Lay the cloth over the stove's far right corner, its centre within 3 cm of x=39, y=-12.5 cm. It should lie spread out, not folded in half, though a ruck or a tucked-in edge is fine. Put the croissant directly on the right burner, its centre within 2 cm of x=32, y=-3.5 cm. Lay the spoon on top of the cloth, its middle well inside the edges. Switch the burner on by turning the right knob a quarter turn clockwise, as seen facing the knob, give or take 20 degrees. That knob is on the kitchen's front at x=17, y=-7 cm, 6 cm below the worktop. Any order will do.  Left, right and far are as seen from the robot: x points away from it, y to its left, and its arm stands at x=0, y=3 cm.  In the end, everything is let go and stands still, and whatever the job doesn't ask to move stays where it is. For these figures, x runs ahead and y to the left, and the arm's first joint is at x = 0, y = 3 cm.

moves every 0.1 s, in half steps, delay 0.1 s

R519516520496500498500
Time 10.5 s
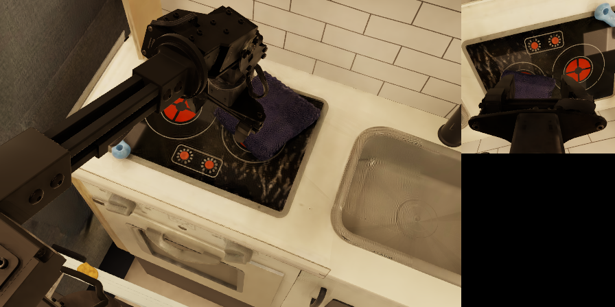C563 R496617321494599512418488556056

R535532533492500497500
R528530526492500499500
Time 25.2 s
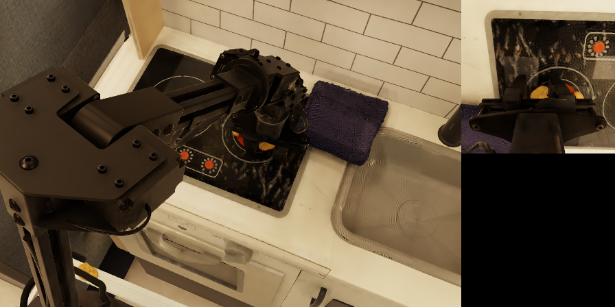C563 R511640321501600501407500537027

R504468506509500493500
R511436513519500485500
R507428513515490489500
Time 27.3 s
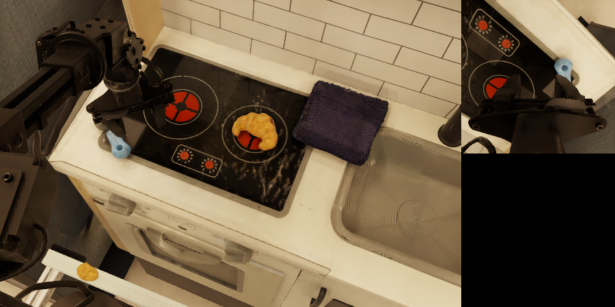C563 R468630326501600503406502467042

R468508501498484502505
R476508500496488500500
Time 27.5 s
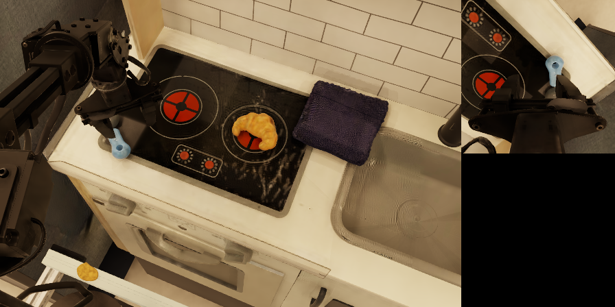C563 R465630326501600503407502463046

R478504502498490500500
R478508500498490502500
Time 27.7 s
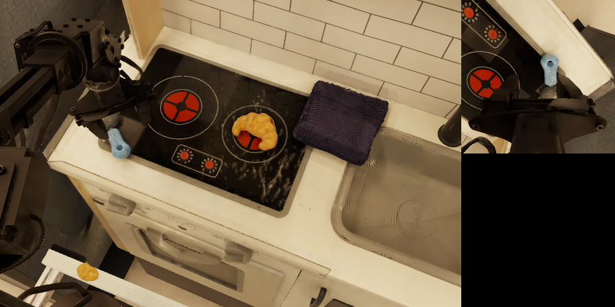C563 R464630326501600503408502461046

R480508500496490502500
R480508500498490500500
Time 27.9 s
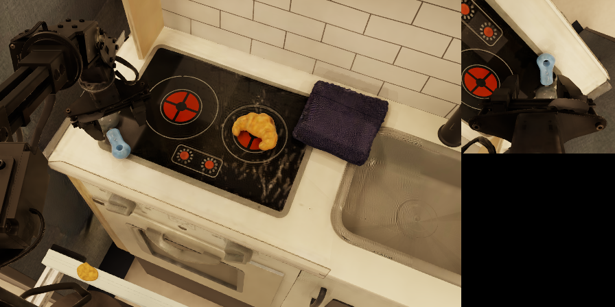C563 R463631326501600502409501459046

R480506502498490500500
R486504501498494502500
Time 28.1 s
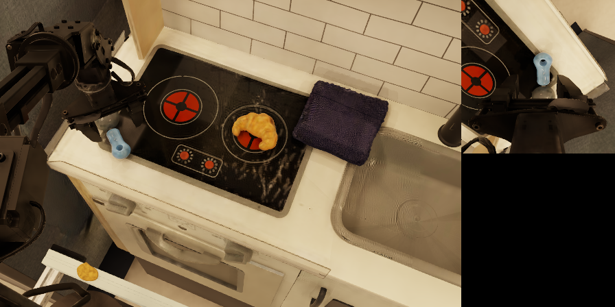C563 R461631326501600501410501457046

R492502501
R492500501
